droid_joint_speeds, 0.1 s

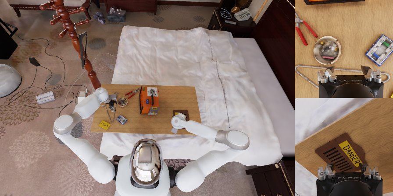R joints 55 36 -97 122 -25 -9 -70, 475 -259 207, 45 -22 -86, 44 90 0, 69. L joints -50 -36 96 -81 -35 21 56, 568 318 173, 18 -18 -97, -98 -13 -16, 75. Camera -92 1 1411, 54 3 -84, 8 -100 2

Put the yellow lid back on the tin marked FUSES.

[0.00, 0.00, 0.00, 0.00, 0.00, 0.00, 0.00, 0.31, -0.31, 0.38, 0.16, -0.75, 1.07, -0.03, 0.51, 0.24]
